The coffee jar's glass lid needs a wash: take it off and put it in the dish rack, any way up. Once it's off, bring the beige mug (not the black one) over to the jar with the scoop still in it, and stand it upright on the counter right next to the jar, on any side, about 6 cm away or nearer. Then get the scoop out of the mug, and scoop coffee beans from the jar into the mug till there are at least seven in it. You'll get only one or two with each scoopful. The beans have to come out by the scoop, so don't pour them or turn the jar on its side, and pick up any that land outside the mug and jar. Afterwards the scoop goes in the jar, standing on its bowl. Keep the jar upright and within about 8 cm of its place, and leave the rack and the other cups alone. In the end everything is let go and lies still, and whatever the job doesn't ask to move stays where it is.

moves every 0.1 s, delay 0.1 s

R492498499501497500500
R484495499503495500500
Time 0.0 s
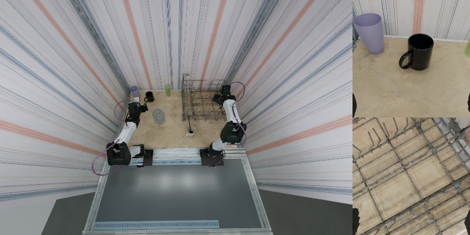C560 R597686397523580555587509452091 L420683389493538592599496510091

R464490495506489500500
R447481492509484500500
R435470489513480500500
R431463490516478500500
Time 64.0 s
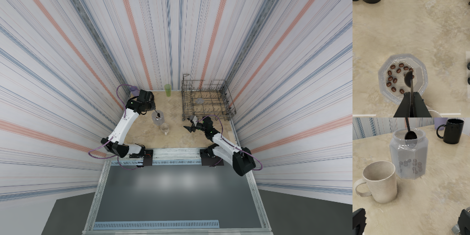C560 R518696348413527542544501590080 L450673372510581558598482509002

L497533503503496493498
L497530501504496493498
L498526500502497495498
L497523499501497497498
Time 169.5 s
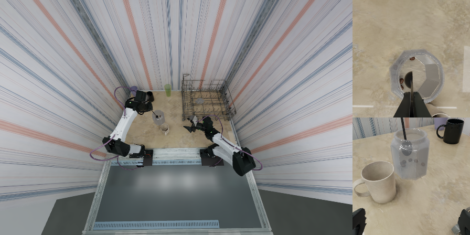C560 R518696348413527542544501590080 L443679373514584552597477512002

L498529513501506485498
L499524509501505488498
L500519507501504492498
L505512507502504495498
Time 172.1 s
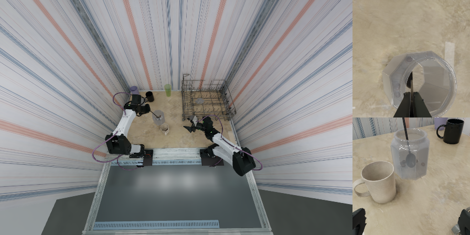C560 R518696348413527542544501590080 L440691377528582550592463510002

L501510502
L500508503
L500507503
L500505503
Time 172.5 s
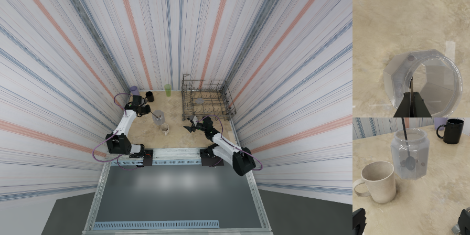C560 R518696348413527542544501590080 L440694377527583549592463510002

L500504502
L500504501
L500504500
L499504499
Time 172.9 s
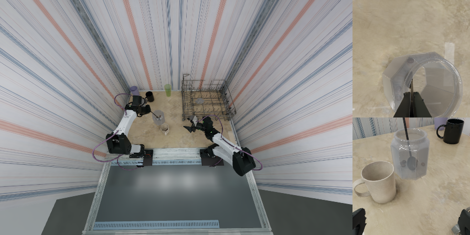C560 R518696348413527542544501590080 L440694378528582550592463510002

L500504499
L499504499
L500500500500500500498
hold
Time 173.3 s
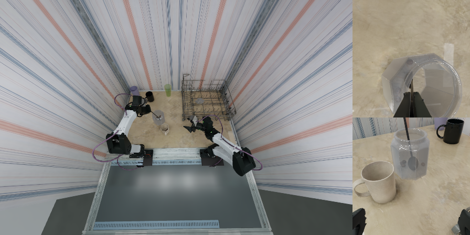C560 R518696348413527542544501590080 L440694378528581551592462509002

hold
hold
L500500500500500500540
L500500500500500500540
L500500500500500500529
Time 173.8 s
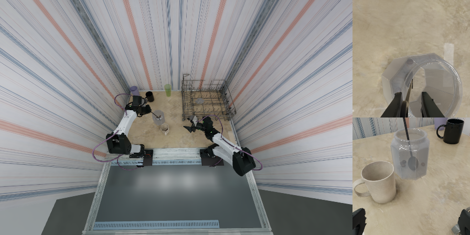C560 R518696348413527542544501590080 L440694378528581551592462509028

hold
hold
hold
hold
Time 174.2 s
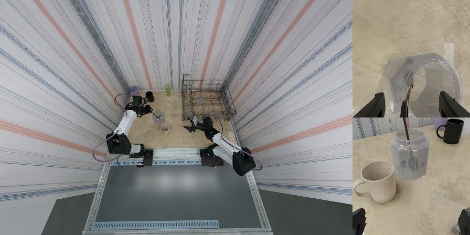C560 R518696348413527542544501590080 L440694378528581551592462509044

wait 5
L499497498
L499496495499500500500
L497491489498501500500
L495485484
L493475478498501500500
L491463476
L488454475
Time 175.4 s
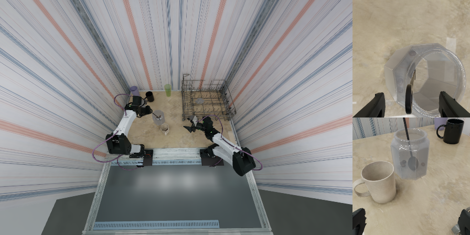C560 R518696348413527542544501590080 L439693374528584547593464511044

L488453474503501499500
L492462479502502498500
L495471483502502498500
L498481488
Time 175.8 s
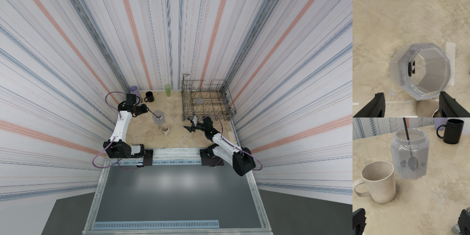C560 R518696348413527542544501590080 L435681370527582550593464510044

L500486490
L501487492
L501486493503501499500
L501486494503501499500
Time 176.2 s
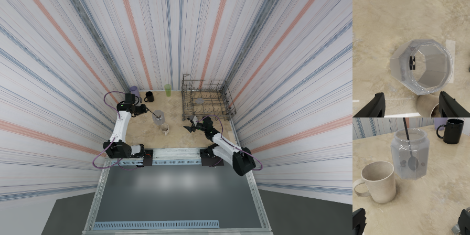C560 R518696348413527542544501590080 L435681369527583549593464510044

L501486494503501499500
L501487495503501499500
L501492497
L500497498
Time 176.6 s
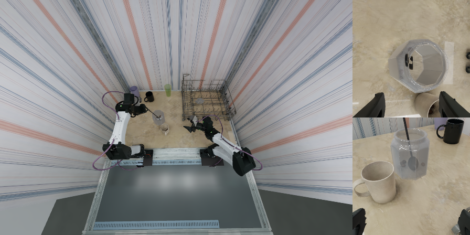C560 R518696348413527542544501590080 L435678368528582551592463509044

hold
hold
hold
hold
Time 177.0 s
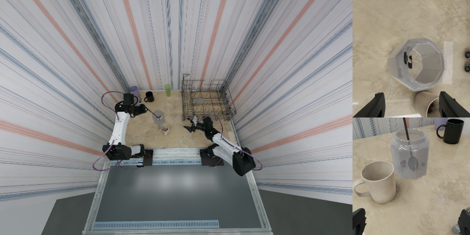C560 R518696348413527542544501590080 L435678367528581551592462509044

hold
hold
hold
hold
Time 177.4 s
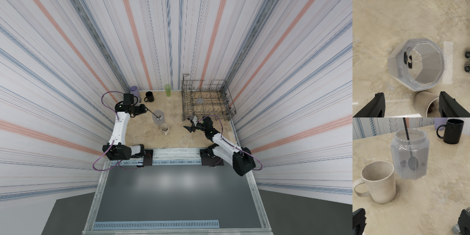C560 R518696348413527542544501590080 L435678367528581551592462509044

hold
hold
hold
hold
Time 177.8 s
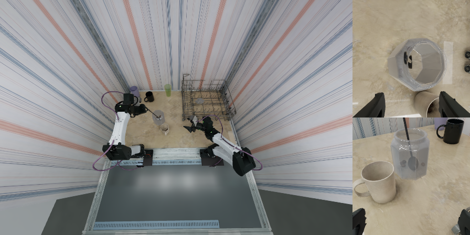C560 R518696348413527542544501590080 L435678367528581551592462509044

hold
hold
hold
hold
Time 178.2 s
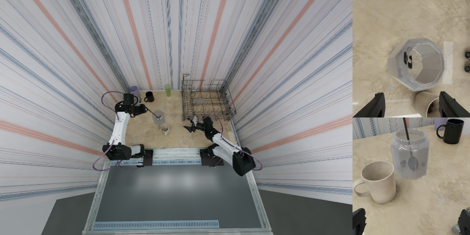C560 R518696348413527542544501590080 L435678367528581551592462509044

done
